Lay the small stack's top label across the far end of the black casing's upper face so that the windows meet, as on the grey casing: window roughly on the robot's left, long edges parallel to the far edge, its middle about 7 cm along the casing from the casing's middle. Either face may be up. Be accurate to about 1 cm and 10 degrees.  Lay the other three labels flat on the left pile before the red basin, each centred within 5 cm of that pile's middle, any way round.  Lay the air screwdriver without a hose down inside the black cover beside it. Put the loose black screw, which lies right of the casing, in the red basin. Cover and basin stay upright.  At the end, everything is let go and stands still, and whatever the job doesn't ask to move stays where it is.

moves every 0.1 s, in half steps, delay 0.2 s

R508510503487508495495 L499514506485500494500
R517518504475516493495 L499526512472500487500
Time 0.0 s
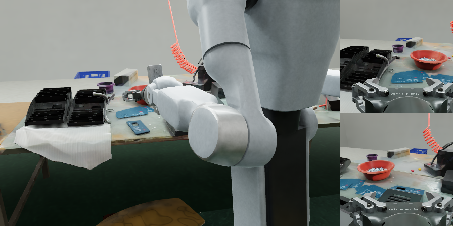C519 R567573567440527576579500562103e670551439 L474572512462523590592498539102e532548358

R517508506475518495492 L498514520473500489495
R517508508475518493494e489520527 L500516520471500489495e431536550
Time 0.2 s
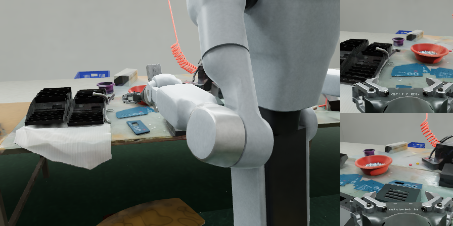C519 R569576567444534576581502559100e668552438 L474576512463533587592498540102e531549360

R517508508475520493491e489524540 L500518520470500487494e310488530
R511506507475516493494 L500518520470502487500
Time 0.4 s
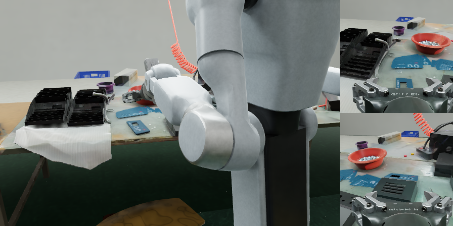C519 R571579567451544575585506552096e665554439 L474579514464544582591498541100e524553364

R511510505473518493491 L500530514465504490495e239414563
R515510508477514489494 L495536513460502489500e283414592
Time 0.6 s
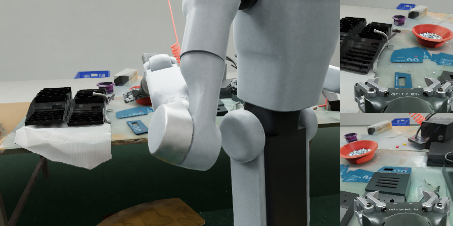C519 R574581568458553574589509544091e666555446 L474580516467553578591496541097e506551368

R513512507477514489491 L489536511461500490495e335424606
R515512510477516489494e509498614 L488530516465500490500e380436607
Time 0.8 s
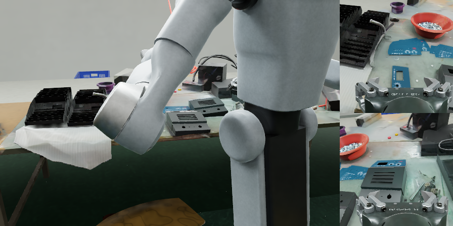C519 R576583568465562570592511537086e673555459 L475583517471564571591496541094e483544374

R515512510477516491492e491502598 L488528518467500490495
R518512512477516491494 L488528516469500490500
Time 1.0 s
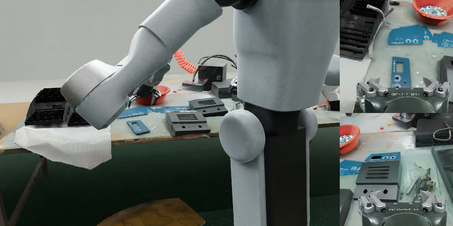C519 R578585568472570565595511530081e675555472 L475587518475575561591497541091e467537385

R517514510475518491491 L488528516469500490495e437436598
R516514512475520493494e494478607 L484530514467498490500e441428599
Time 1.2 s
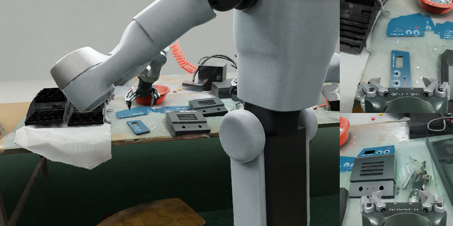C519 R580587568478577560597510523077e674556481 L476590520479583552591497541089e459532396

R516514512475518493492e566372702 L482530516467498492495
R528516517476516487494 L484530516467498490500
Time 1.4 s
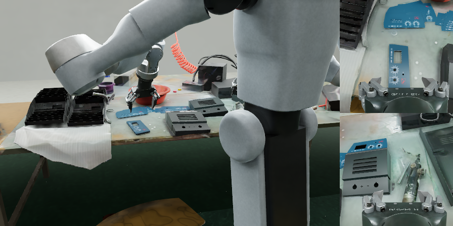C519 R581589568484584552598509515072e671555489 L476593521484590541591497541086e453525406

R533506524490510485500 L487518512481500494500e473434564
R518506516489508491494e505428574 L479514510486498498500e482440554
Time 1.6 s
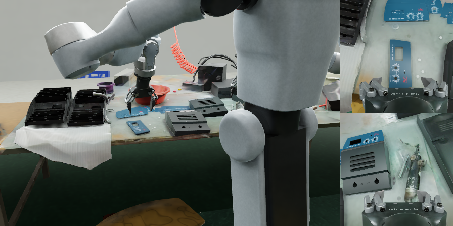C519 R582591567488589543599509507067e677544507 L476596522488595530591498541084e449518416

R515512504483510494495e500430568 L492522503479498492500
R518506516487512493500 L491516513481500494500
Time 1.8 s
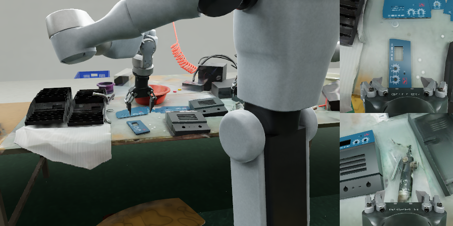C519 R584592569494592539600506503064e679534519 L475597523490597524591499541083e446512423

R511504509493506495500 L489510507490500497500e493444547
R509506507493506495494e495470527 L491510505490498499494
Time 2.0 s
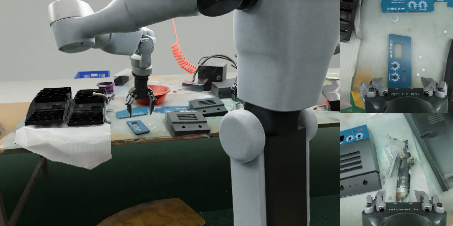C519 R586593569497594534600504499061e679528525 L475599523494598516591499541083e445506429

R510508503489508495494e494464531 L495512505485498496494
R513506511489508495500 L497512508485500494500e509410575
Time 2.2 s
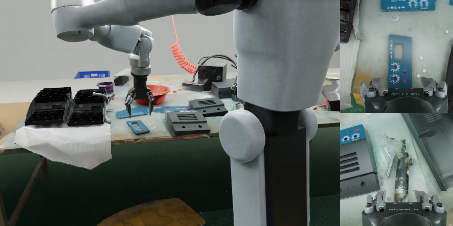C519 R586594569499595531600502497060e678525527 L474600524495599513591499542082e445500434

R513508509487508495500 L483510508486500498500
R511506507492508497500 L482510504488500499500
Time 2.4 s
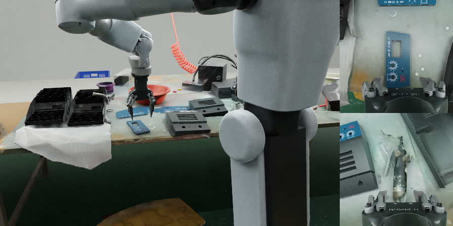C519 R587595569501596527600501494055e677522530 L476602524498600507591498542078e445494441

R507502507498506498500 L484504504494500503500
R504502502e499484510 L486500500
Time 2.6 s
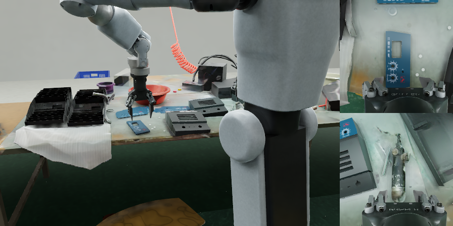C519 R588596570503597523600499491055e676521532 L476603525500600503591499541077e447484448

R504500502e501486508
R504500504
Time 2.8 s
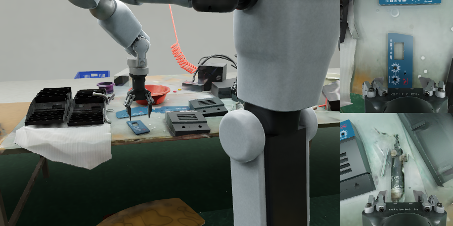C519 R588596570503598522599499490055e676520533 L474603525499600501591500541077e448480451

hold
hold
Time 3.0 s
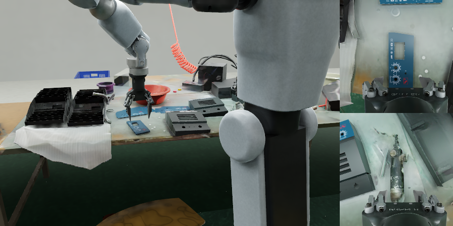C519 R589596570504598522599499489055e676518533 L474603525499600501591501542077e448480451

hold
hold
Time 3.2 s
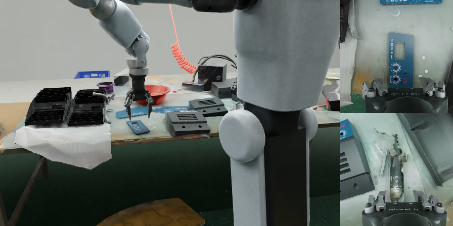C519 R589596570504598522599498489055e676519533 L474603525499600501591501542077e448480452

R496520515500498500500 L495514513
R491538527 L491528523
R496530517 L491522513
R499530508498498498500e492486515 L491520505
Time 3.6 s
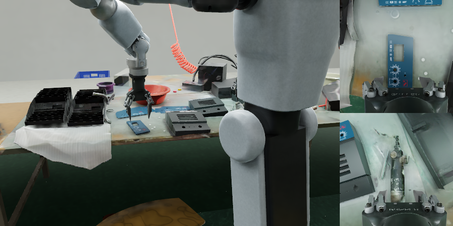C519 R588598573503597522600499490055e676519534 L474605527499600501591500542077e449480453

R497534510e490482517 L493522509e510500519
R504532514 L495522507e510498521
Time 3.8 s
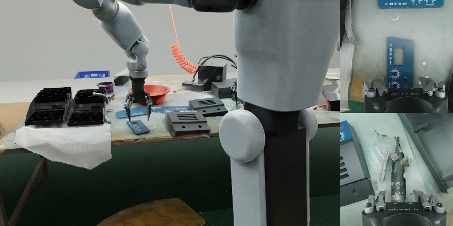C519 R588601574503598522600499491055e675519534 L473607529499600501591501542077e450480456

R501520510 L493512505
R496518502 L495508505
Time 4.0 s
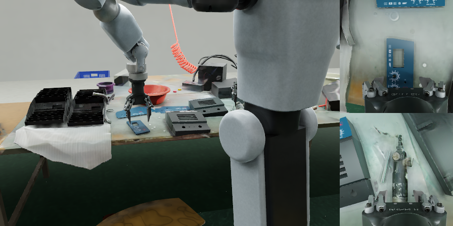C519 R588605575504598521600498491055e674518536 L473609529499600501591500541077e451481458

R498518502e495490509 L500508502
R500520500e495486511 L500510498
